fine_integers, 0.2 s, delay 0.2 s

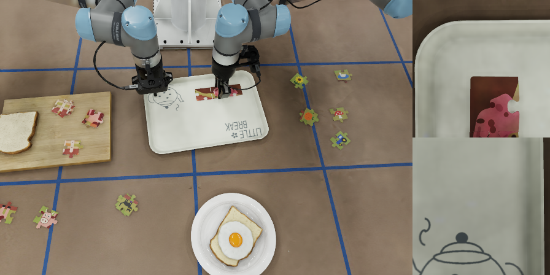R 315 -125 16, 0 0 -100, 11 -99 0, 0. L 317 92 15, 0 0 -100, 99 11 0, 45. Camera 852 -40 828, -41 8 -91, 8 100 5
31470,-12519,1575,-31340,-1672,0,5,31658,9189,1472,-21003,-23358,0,4500

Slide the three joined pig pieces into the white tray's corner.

31465,-12528,1578,-31343,-1671,3,3,31228,9892,1477,-21031,-23347,24,3515
